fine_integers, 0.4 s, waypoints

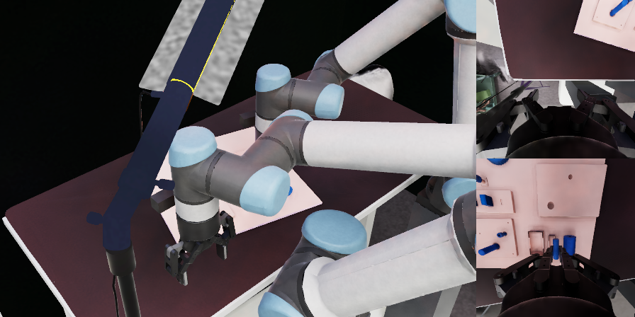R 333 89 66, -1 0 -100, -25 -97 0, 13. L 149 442 151, -1 -1 -100, 0 -100 1, 85. Camera -401 825 925, 60 -52 -61, -66 -76 -1
33320,8932,6629,31131,-3971,-80,1333,14919,44159,15052,31297,77,-124,8489

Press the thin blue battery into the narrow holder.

33629,10080,4946,31141,-4008,-55,46,14899,44154,15037,31298,83,-125,8489
